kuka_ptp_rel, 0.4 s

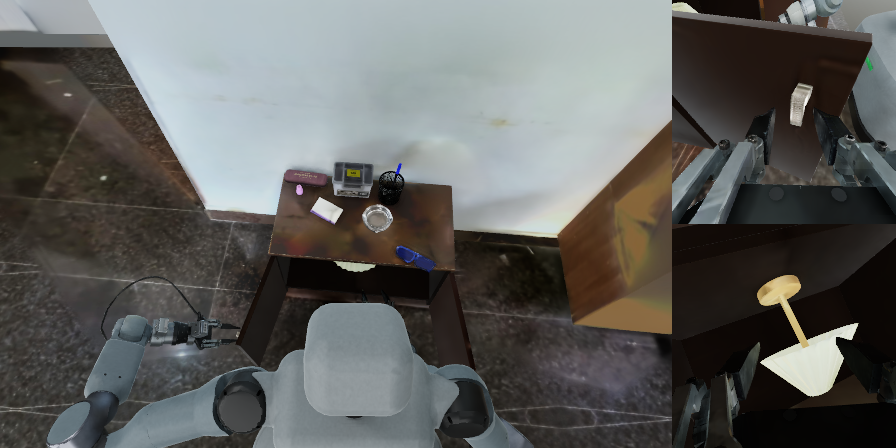R joints -79 60 -8 101 -141 -10 -22, 420 -89 -211, 90 26 -36, -14 94 32, 75. L joints 122 -17 -56 -86 -49 -36 77, 226 348 -77, 11 -89 -44, -99 -11 -2, 36. Camera -95 28 1207, 49 1 -87, 1 -100 -1

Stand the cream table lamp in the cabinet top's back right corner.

R: PTP_REL {A1 3.88, A2 4.22, A3 -2.00, A4 -6.73, A5 -5.78, A6 -1.53, A7 -1.96}
R: GRIP(75.4)
L: GRIP(36.4)
